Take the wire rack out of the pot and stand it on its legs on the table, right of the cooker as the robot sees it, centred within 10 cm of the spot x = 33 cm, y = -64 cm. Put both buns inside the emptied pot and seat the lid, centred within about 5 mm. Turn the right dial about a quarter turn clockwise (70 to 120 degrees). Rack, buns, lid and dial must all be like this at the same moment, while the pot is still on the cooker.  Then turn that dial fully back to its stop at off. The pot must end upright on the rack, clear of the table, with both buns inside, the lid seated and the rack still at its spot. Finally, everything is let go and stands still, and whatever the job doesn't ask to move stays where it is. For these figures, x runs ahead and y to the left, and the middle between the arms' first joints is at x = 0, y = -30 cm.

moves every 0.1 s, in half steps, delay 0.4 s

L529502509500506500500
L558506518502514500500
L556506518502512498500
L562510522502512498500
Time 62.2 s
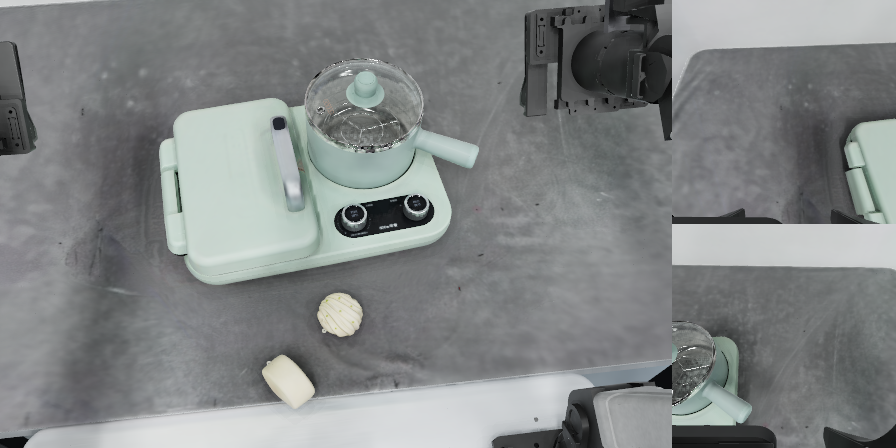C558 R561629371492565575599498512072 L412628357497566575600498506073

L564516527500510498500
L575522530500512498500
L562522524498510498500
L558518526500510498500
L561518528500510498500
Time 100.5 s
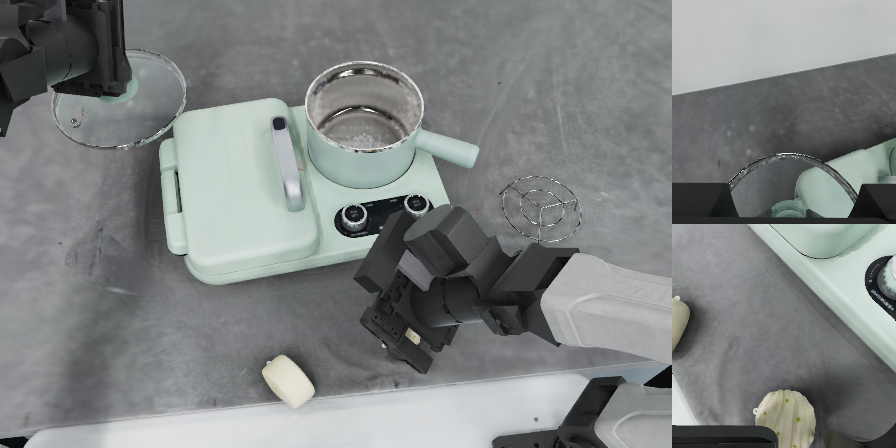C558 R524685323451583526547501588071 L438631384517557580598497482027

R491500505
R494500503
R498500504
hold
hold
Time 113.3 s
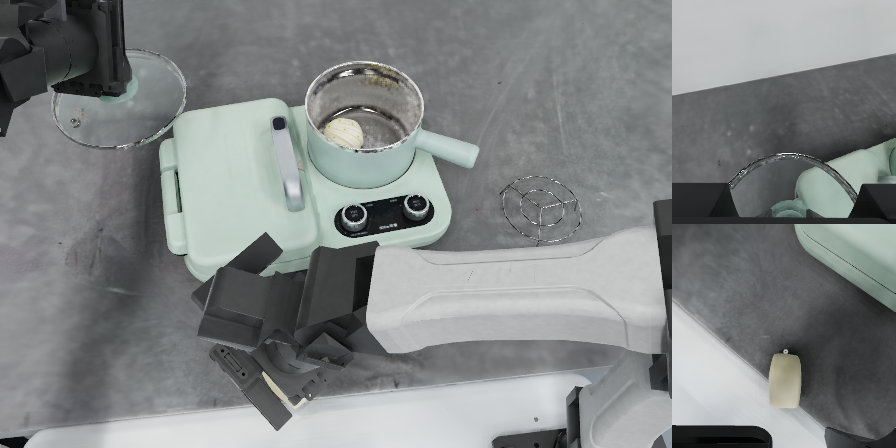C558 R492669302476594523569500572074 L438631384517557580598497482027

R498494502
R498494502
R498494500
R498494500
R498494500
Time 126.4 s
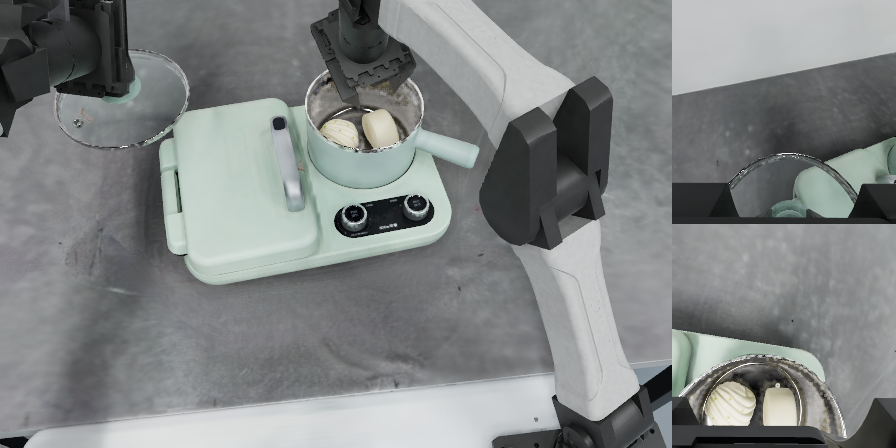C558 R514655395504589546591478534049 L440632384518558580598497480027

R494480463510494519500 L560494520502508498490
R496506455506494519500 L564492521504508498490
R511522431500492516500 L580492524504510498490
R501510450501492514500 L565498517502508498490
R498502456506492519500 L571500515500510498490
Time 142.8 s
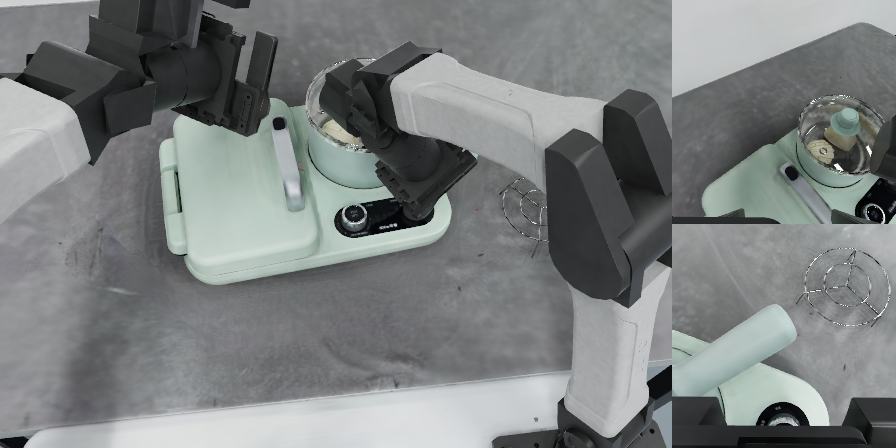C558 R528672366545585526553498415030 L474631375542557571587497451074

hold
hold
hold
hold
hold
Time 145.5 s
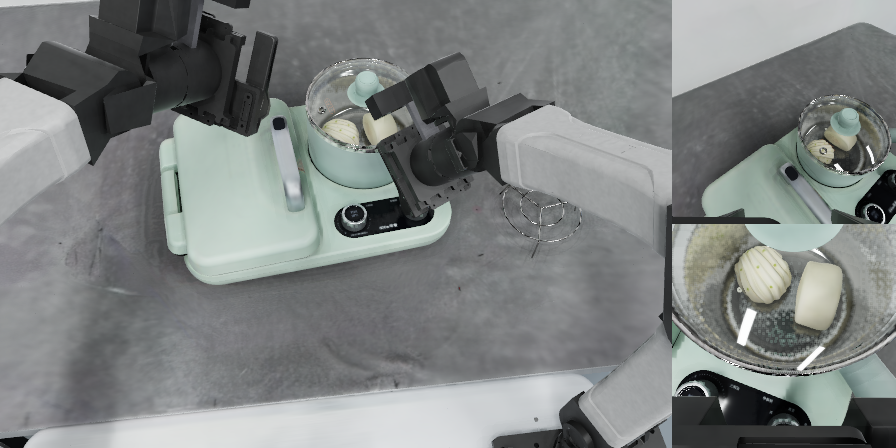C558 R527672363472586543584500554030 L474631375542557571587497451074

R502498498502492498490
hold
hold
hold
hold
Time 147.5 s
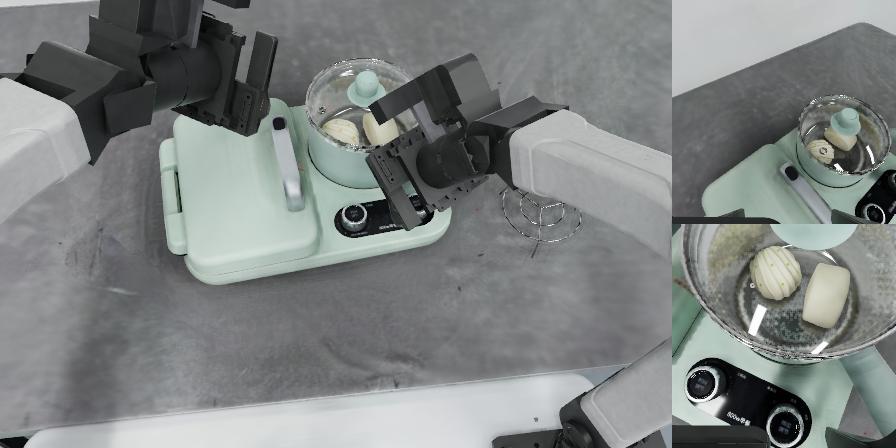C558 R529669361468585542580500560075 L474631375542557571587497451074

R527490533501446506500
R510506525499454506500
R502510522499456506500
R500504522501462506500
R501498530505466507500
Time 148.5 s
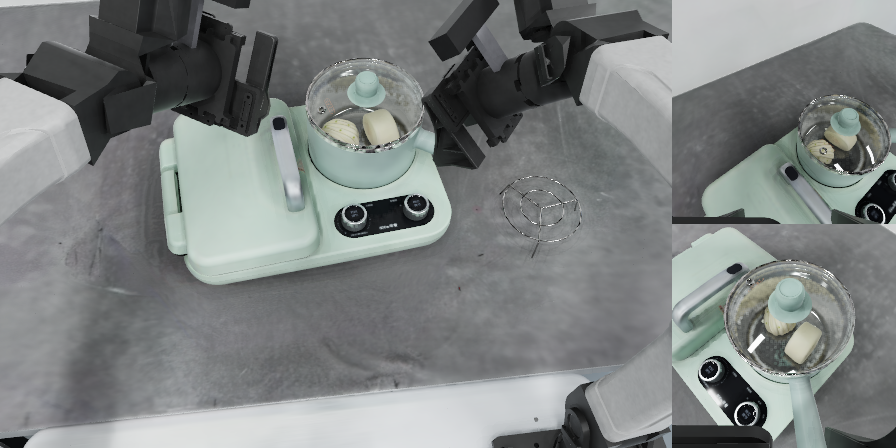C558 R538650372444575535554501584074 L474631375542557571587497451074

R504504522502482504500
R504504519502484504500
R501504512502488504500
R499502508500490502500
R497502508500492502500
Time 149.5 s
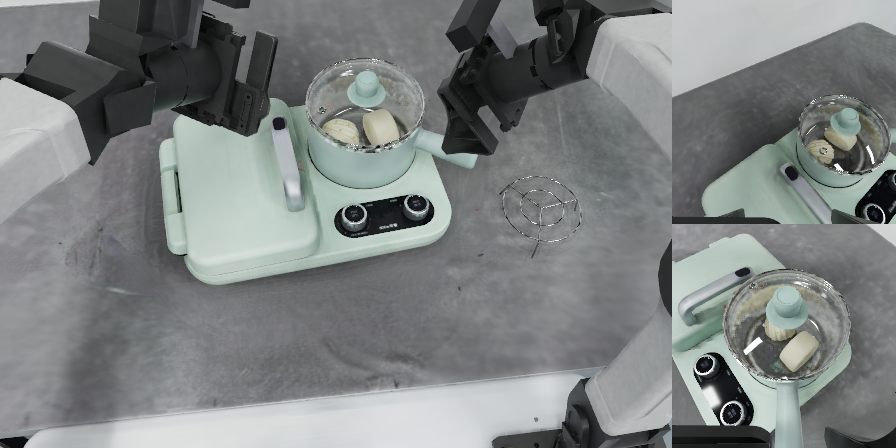C558 R540650376437572529543500591074 L474631375542557571587497451074

hold
hold
hold
hold
hold
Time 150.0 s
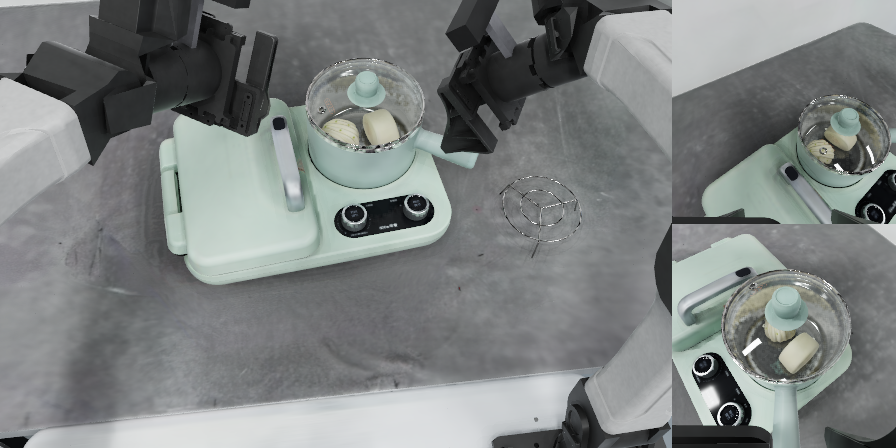C558 R539650377436572528541501591074 L474631375542557571587497451074

R489524507502500502477
R478548514503500506477
R468574519503498510490
R466588519501500510509
R466570517503500510500
R468552517505500509500
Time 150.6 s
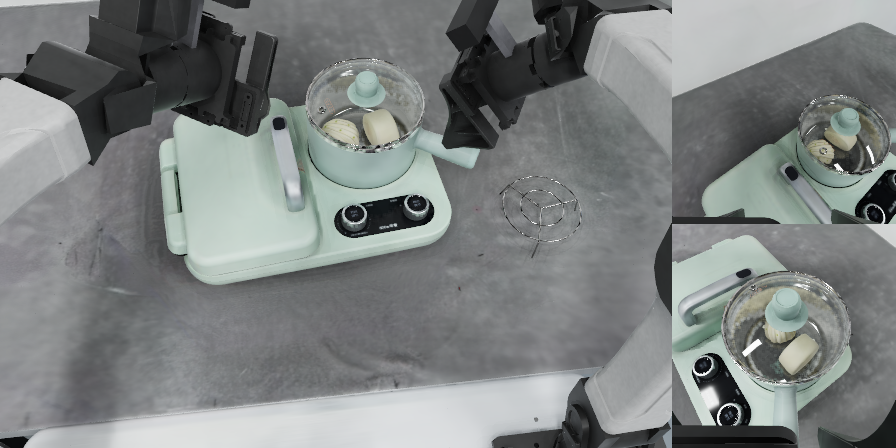C558 R539651378436571529540500592052 L474631375542557571587497451074

R472538515507500507500
R476540514506500505500
R481540504
R482538500
R482532498
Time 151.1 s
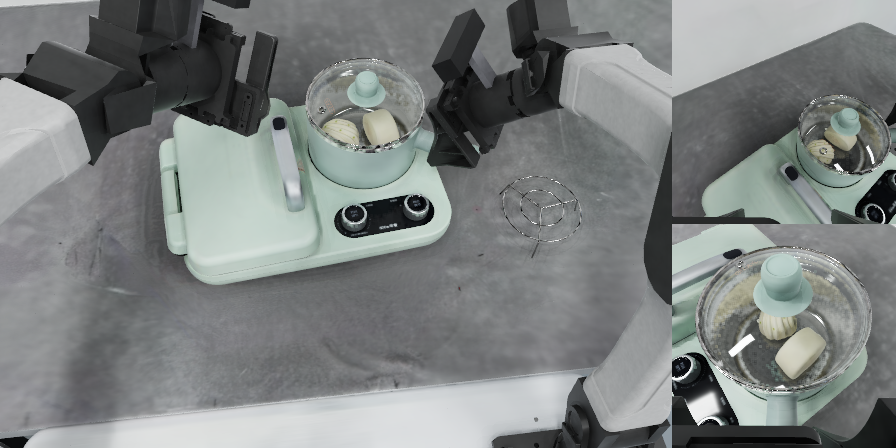C558 R536664380433568528540502592051 L474631375542557571587497451074

R482528498
R480524498
R478522498
R478518496
R478516498
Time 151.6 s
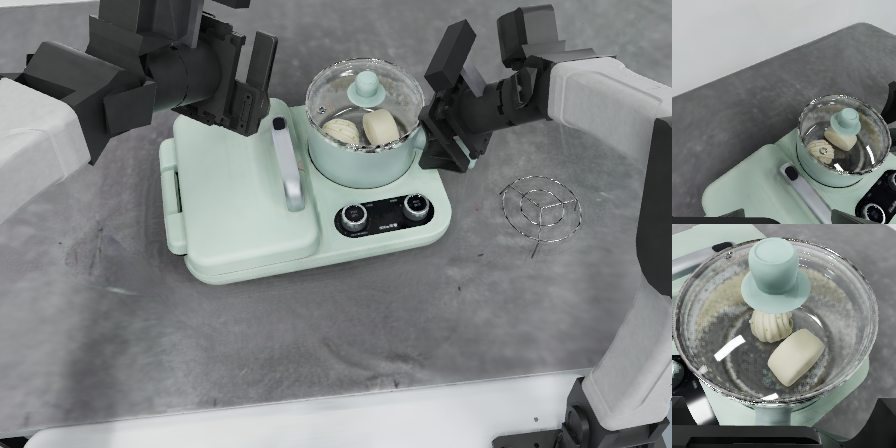C558 R534669382432567529540500592051 L474631375542557571587497451074

R484514496
R488514497
R492510497
R494510497
R494510497
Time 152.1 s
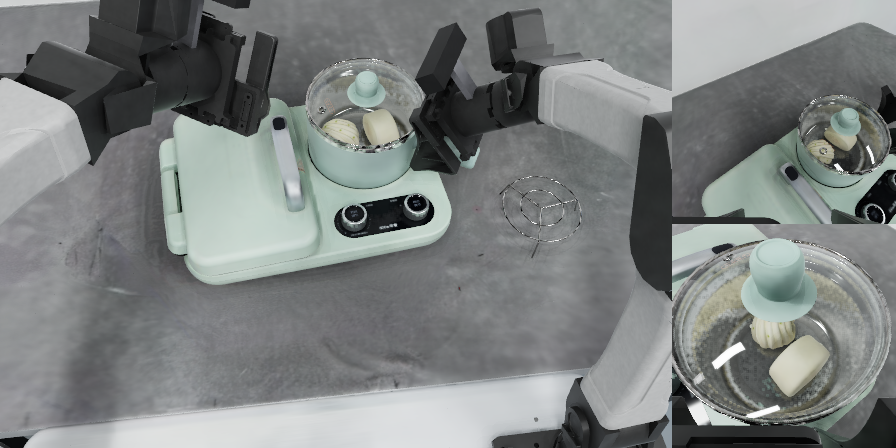C558 R531671383431566529539500592051 L474631375542557571587497451074

R494512497
R494512497
R498512496
R498510496
R500506498
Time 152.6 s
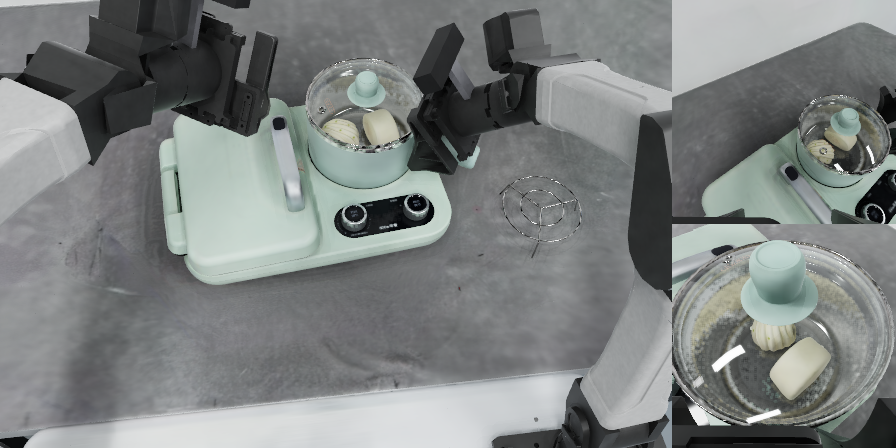C558 R531671383431566529539500592051 L474631375542557571587497451074

hold
hold
R502502500500500500460
R502502500500500500460
R502500502502500500461
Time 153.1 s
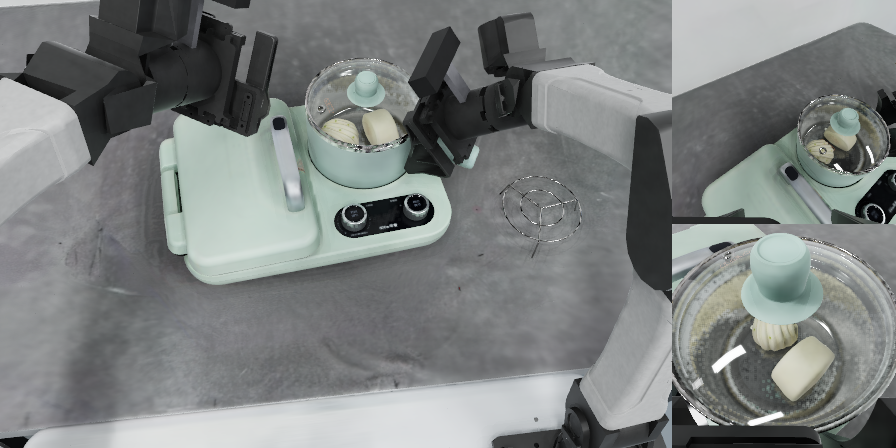C558 R530672383431567529540501592051 L474631375542557571587497451074

R500498504502500500471
R500498504504500500471
R500498504504500500471
R500484504
R500468504
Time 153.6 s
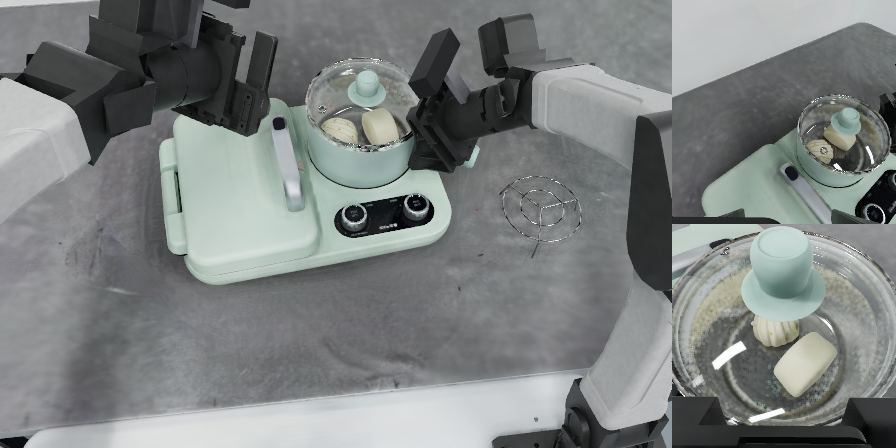C558 R530672382432567529540502592030 L474631375542557571587497451074

R500452504
R500436504
R500424504
R497412506506500505490
R497416508507498507490
R495422512511498509490
R490426515513498509490
R488428517515496512490
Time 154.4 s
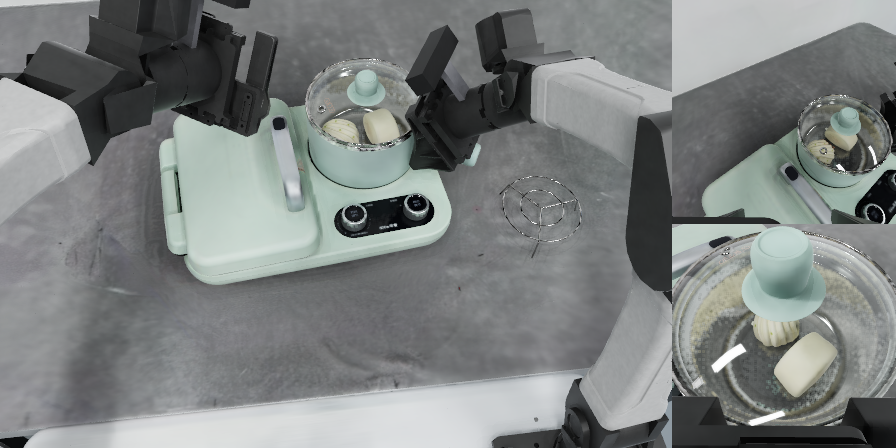C558 R531671381434570527541503591029 L474631375542557571587497451074

R490428517515496512490
R490428517517496512490
R486432519517496512490
R486436523519496512490
R483440524521496512490
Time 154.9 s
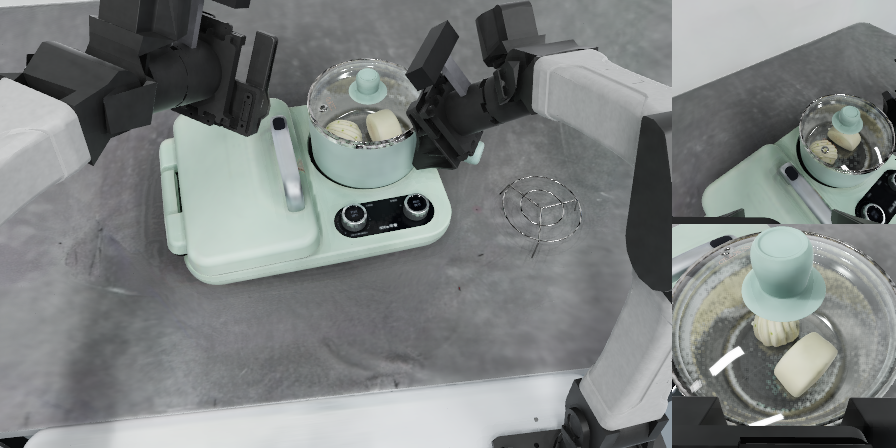C558 R531670380436572525541505591029 L474631375542557571587497451074

R486454521517496512490
R486474515511496509490
R491492511505498507490
R495504508
R499506506
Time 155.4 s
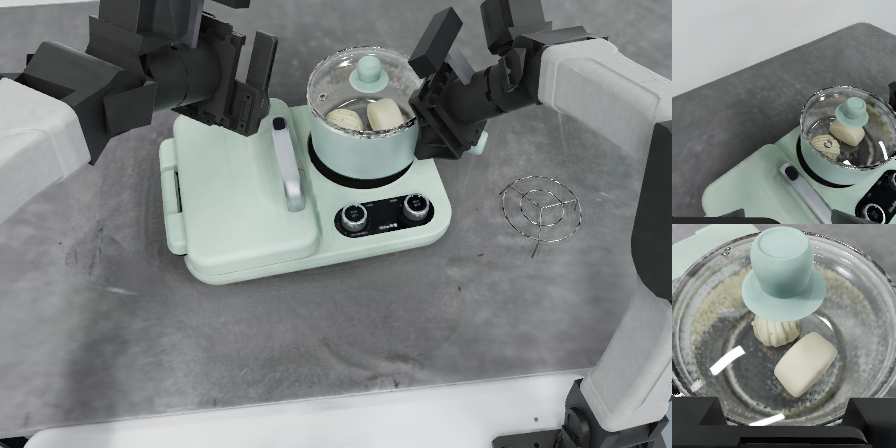C558 R531663381435571527541503591029 L474631375542557571587497451074

R500508502
R502510500
R500510500
R500512498
R500512498
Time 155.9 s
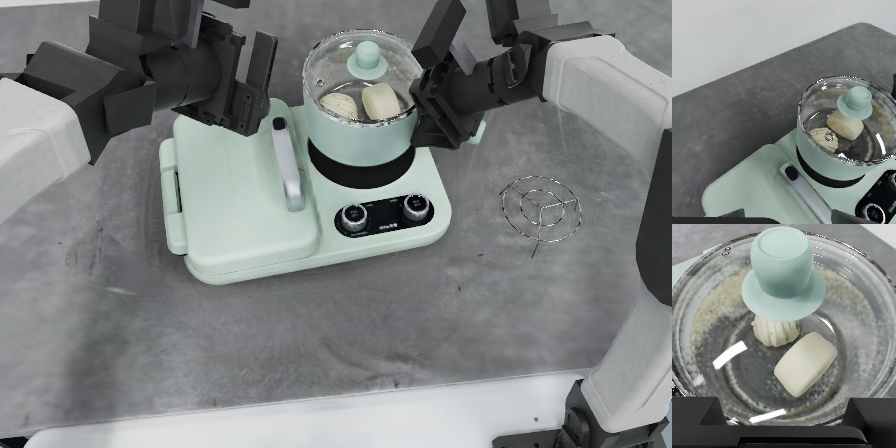C558 R530660382432567529540500592029 L474631375542557571587497451074

R500512496
R526512481498510500490
R552512463498520498490
R554510459496520498490
R565494456500524498490
R566482464506526497490
R571484459506530497490
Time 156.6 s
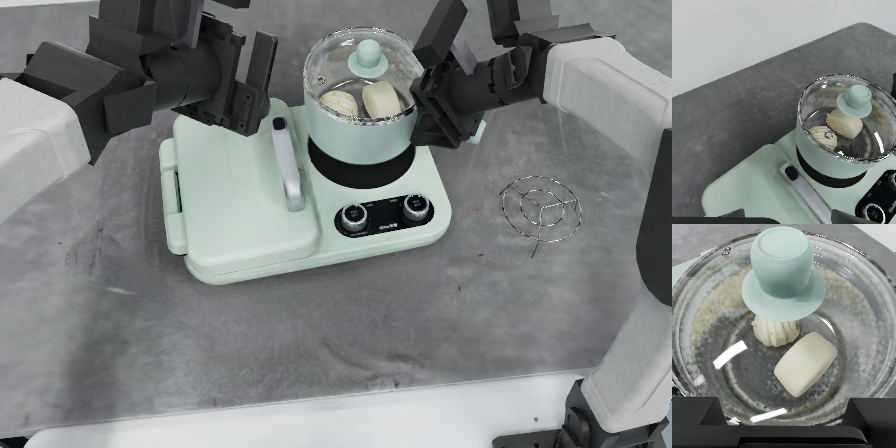C558 R531661382432566531542501591029 L474631375542557571587497451074

R577490456505532494490
R581496456503534492490
R579502458503532492490
R583504456501534492490
R583506454501534492490
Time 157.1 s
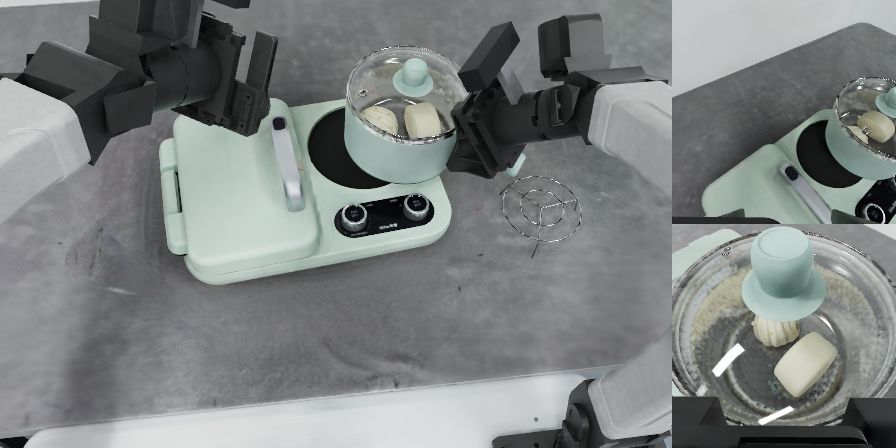C558 R541662374435566538553504585029 L474631375542557571587497451074

R579506454499532492490
R579508450497534492490
R580512444495534493490
R576516441493532493490
R579522438491532493490
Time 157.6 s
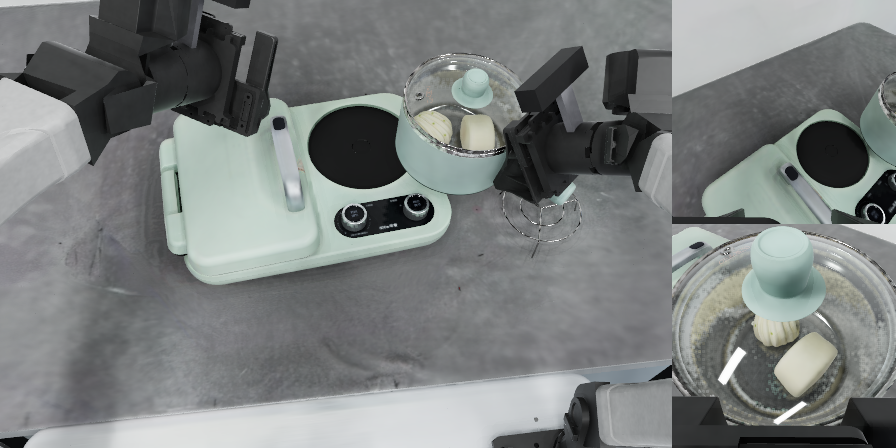C558 R556660365445565553570502571029 L474631375542557571587497451074

R575522435490530495490
R569524437490528495490
R552544445490520495490
R533558455490510497490
R516560465490502499490
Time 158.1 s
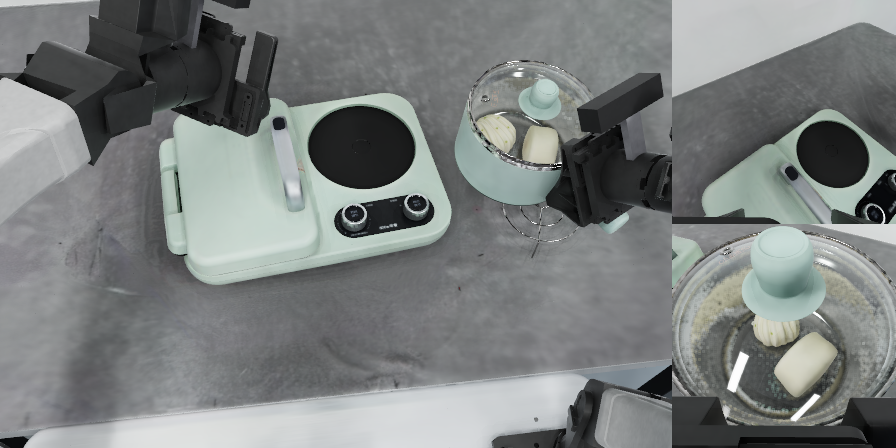C558 R572659357459564565585500553029 L474631375542557571587497451074

R506556479494498497490
R503546494
R500542500502494496490
R502538502
R502530502
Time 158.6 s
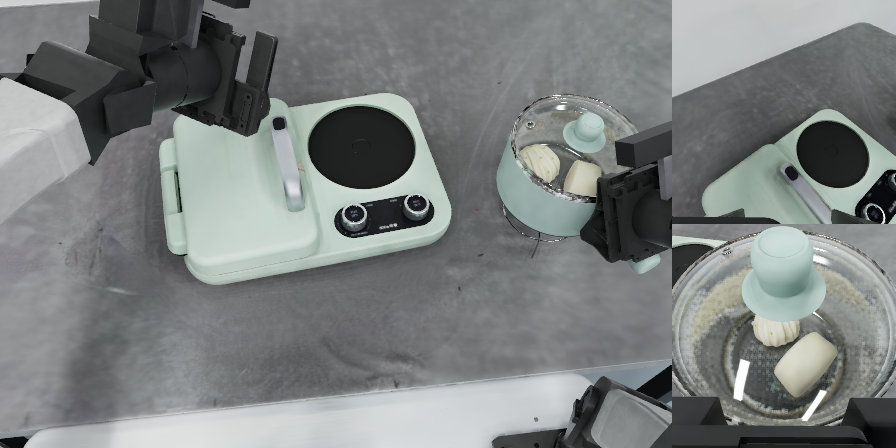C558 R581665349469567568592502540029 L474631375542557571587497451074

R502528502
R502526502
R500530500
R498534496
R498532496
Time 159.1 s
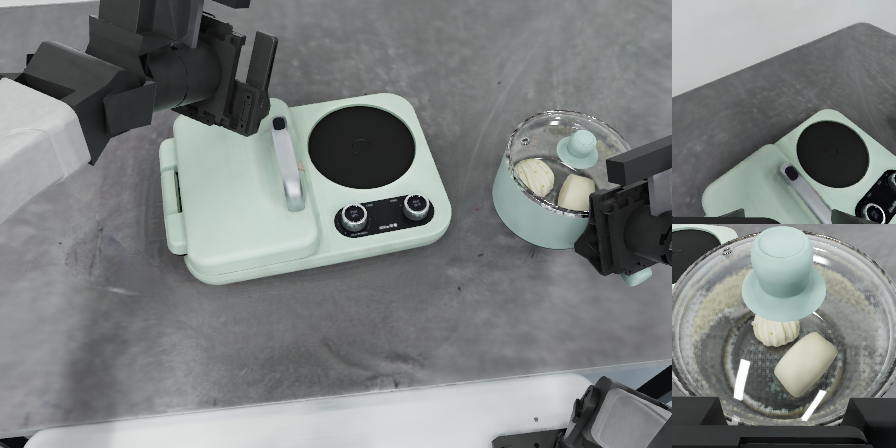C558 R581671348469567567591502541029 L474631375542557571587497451074

R498526496
R498518496
R500514498
R498514496
R499514494
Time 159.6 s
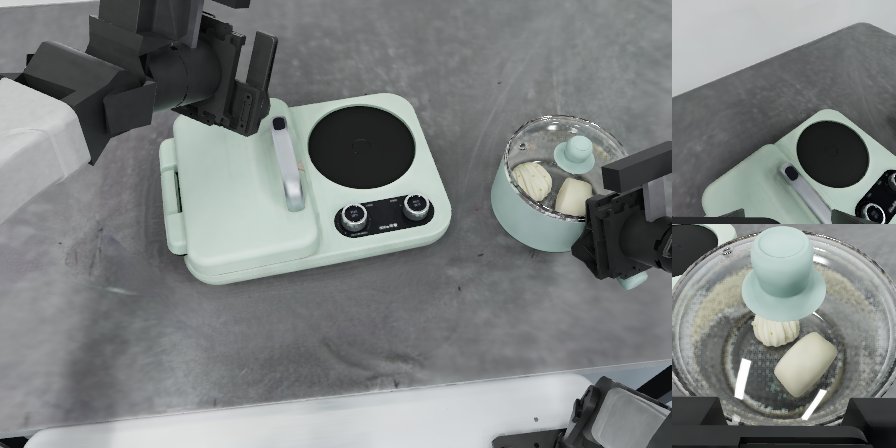C558 R581674349469566568591501541029 L474631375542557571587497451074

R497510494
R498506496
hold
hold
hold
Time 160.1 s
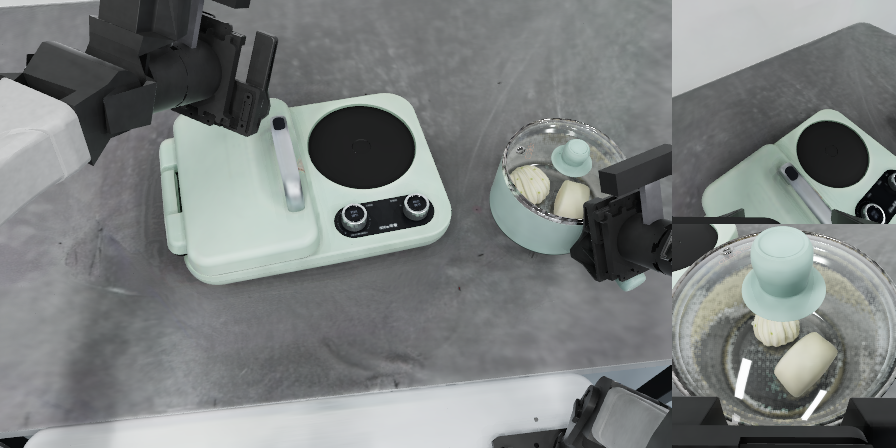C558 R581676349469567568591500542029 L474631375542557571587497451074

hold
R498500498498502500523
R498500498498502500523
R498500498498502500523
R503510488492504499500
R504518480486506501500
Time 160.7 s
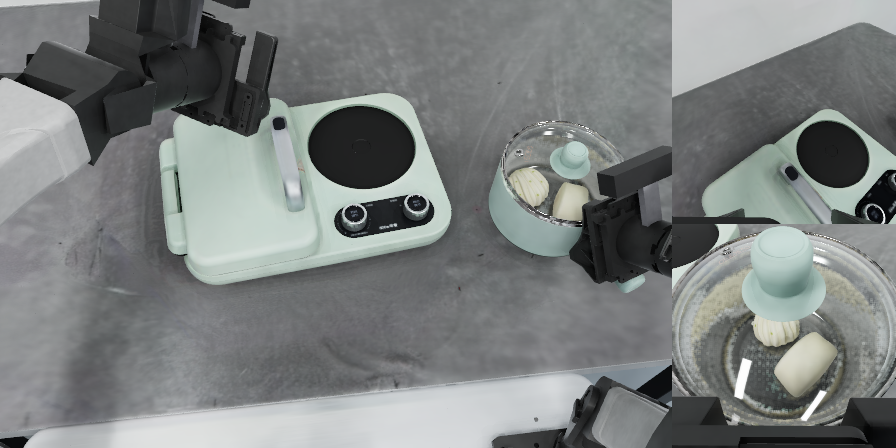C558 R581676348469567567591500542029 L474631375542557571587497451074

R504520480486506501500
R502520480486506501500
R507498473486506501500
R510474465488504501500
R514446461492504499521
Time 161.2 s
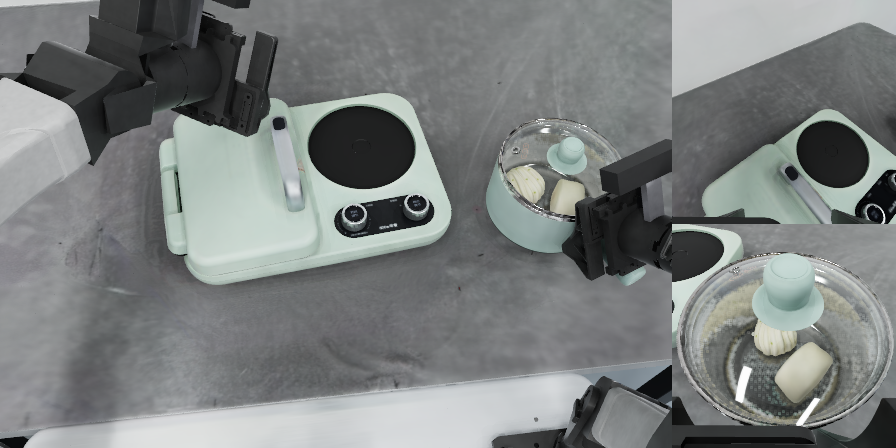C558 R581674351467563571590497544053 L474631375542557571587497451074

R516432459496500498521
R509426451494498501512
R504426442491496505500
R496438443491494507500
R489448447491492507500
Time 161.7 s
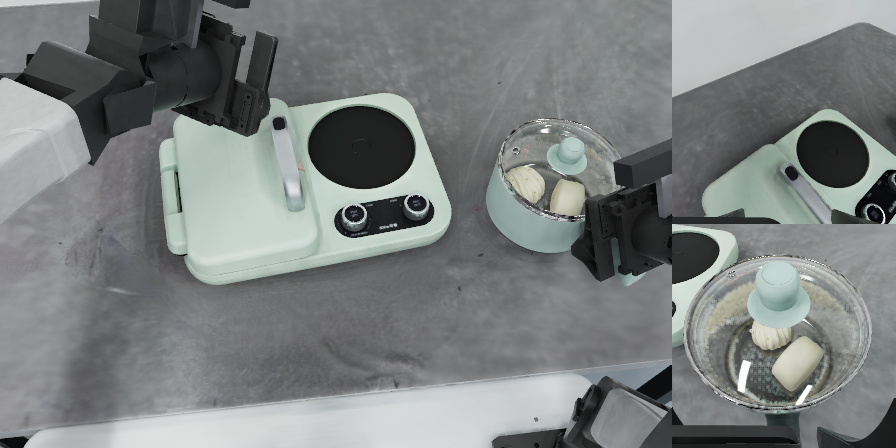C558 R584668348470565570591498540068 L474631375542557571587497451074

R482478460491490507500
R479496472493492507500
R482508482495492508500
R487508489497496506500
R491506493
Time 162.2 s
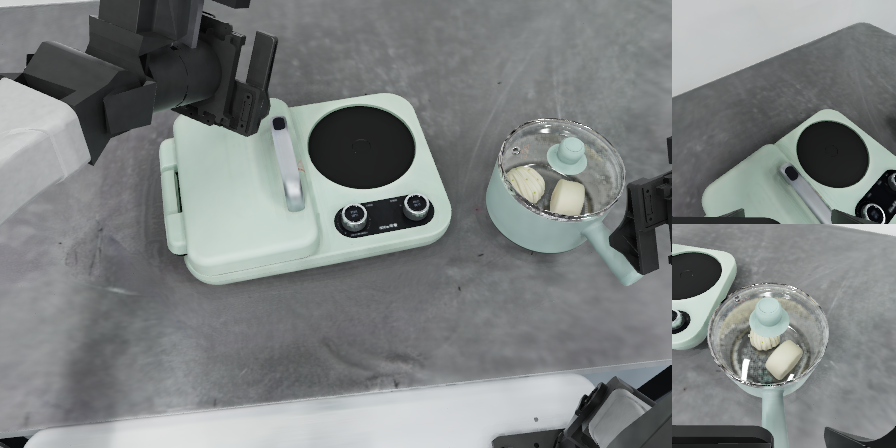C558 R588652341473566570592496539074 L474631375542557571587497451074

R492506495
R494504495
R496504496
R498506496
R498506498
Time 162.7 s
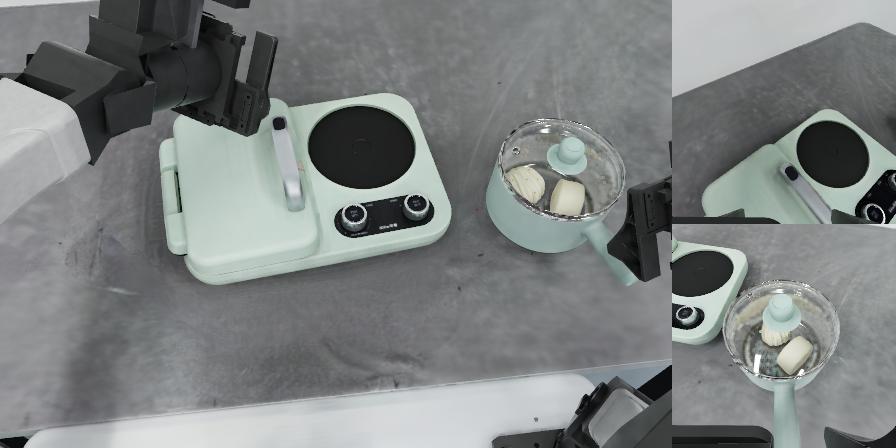C558 R586652339470567568591500541074 L474631375542557571587497451074

R498506498
R498504498
hold
hold
hold
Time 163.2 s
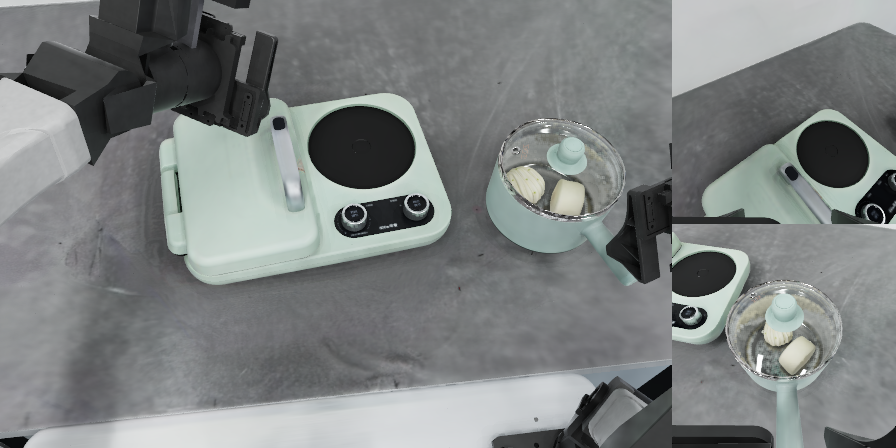C558 R586652339469566568591500542074 L474631375542557571587497451074

hold
hold
hold
hold
hold
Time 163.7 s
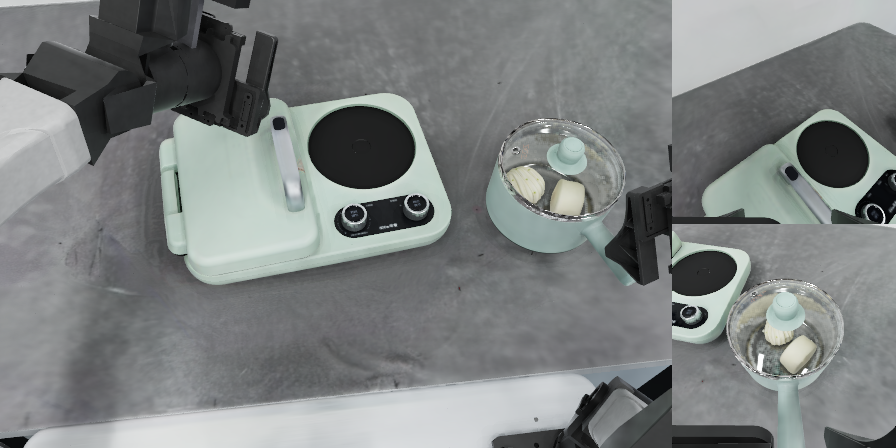C558 R586652338469566568591500542074 L474631375542557571587497451074

hold
hold
hold
hold
hold
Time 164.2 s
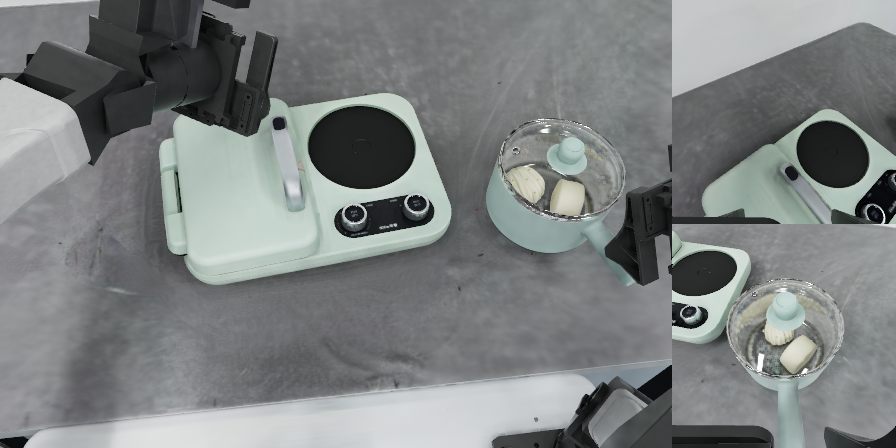C558 R586652338469566568591500542074 L474631375542557571587497451074

hold
